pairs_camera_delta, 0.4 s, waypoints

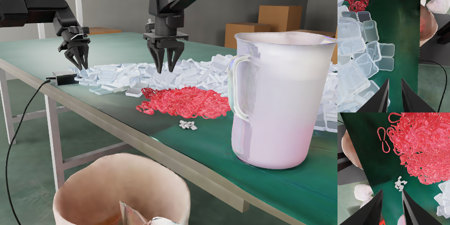R -10 -118 917, -2 92 39, 89 -16 43, 31. L -302 -162 1212, 39 92 -9, -71 23 -67, 20. Camera 337, 1 -94 -33

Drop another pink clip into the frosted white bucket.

R: position x=-44 y=+77 z=+76 rotation rx=-3.6 ry=-1.6 rz=-2.0 grip=+1 | L: position x=+0 y=+0 z=+0 rotation rx=+0.0 ry=+0.1 rz=+0.0 grip=-1
